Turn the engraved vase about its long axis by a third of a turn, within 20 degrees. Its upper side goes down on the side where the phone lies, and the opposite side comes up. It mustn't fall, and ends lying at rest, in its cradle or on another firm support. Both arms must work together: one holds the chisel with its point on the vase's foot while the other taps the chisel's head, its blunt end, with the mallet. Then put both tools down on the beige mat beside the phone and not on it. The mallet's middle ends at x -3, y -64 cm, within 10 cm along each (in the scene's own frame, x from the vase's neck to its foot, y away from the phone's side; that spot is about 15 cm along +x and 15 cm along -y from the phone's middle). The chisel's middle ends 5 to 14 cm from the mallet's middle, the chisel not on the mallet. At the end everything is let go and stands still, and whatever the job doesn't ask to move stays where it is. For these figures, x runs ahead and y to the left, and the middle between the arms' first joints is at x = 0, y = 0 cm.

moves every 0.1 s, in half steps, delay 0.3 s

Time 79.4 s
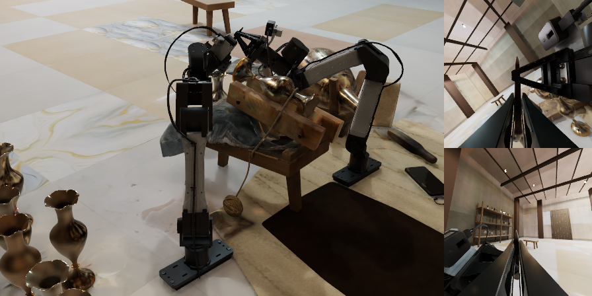C528 R510597625417446517522497598009 L507603627559467574575557466032

R508488499502502507492
R508488499502502507492
R508490499503502505492
R507492501
R506494499
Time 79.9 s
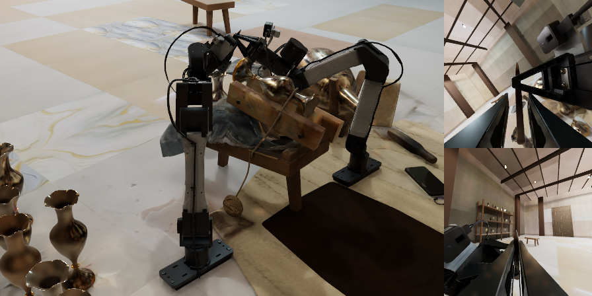C528 R510597625417446517521497598009 L507603627559467573575557466032

hold
hold
hold
hold
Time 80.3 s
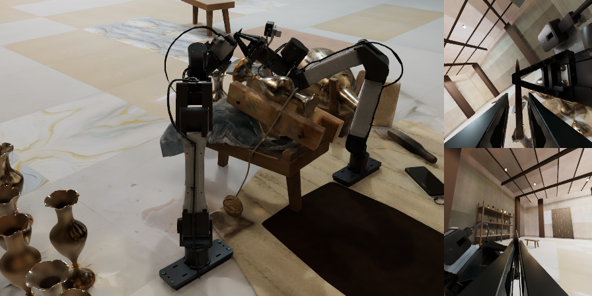C528 R511596625419444516521497598009 L507603627559466573574558467032

hold
L483510479
L467520458
L454528440
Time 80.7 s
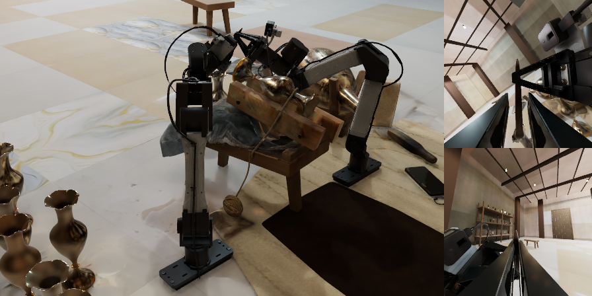C528 R511596625419444516522496598009 L507603627559466573574558467032

L450516429
R518510509493502492492 L458502425507504498500
R536518519487504484492 L465500426507506498500
R559528529480508477492 L474502433505506497500
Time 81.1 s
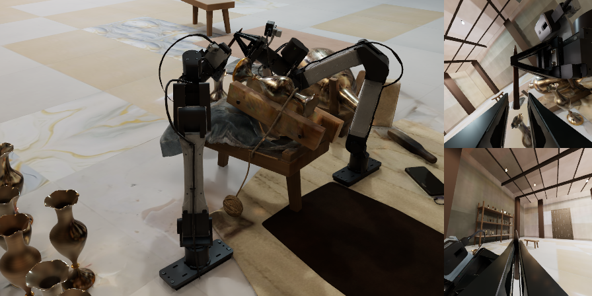C528 R511596625419444516522496598009 L500610621558469576575557466032

R572528535477508474492 L476504440504506498500
R574538536473508470492 L482504452503506497500
R566554540469508465492 L485502457501506498500
R560570538467508461492 L494498472
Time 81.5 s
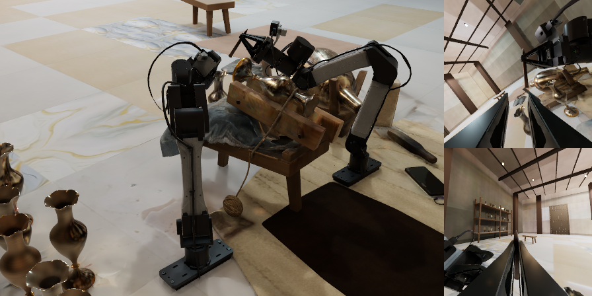C528 R519597628416451522526499597009 L493612612558467575575558468032

R556576535466506460492 L501496480
R556580532464506461492 L506496487
R557580531464506461492 L505498491
R560580528463506463492 L503500493
